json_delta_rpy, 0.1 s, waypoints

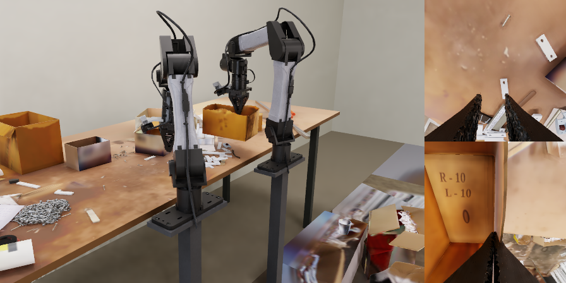R 241 -317 149, 1 -1 -100, 16 -99 1, 2. L 310 -3 66, 3 10 -99, 78 -62 -4, 33. Camera -580 854 454, 60 -74 -29, -78 -63 0

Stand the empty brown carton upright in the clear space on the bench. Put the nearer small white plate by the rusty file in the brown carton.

{"right": {"position": {"x": 0.6, "y": 0.7, "z": 0.0}, "rotation": {"roll": -0.3, "pitch": 0.2, "yaw": -0.3}, "grip": 0.02}, "left": {"position": {"x": 1.1, "y": -17.2, "z": -14.0}, "rotation": {"roll": -3.0, "pitch": 1.4, "yaw": 3.8}}}
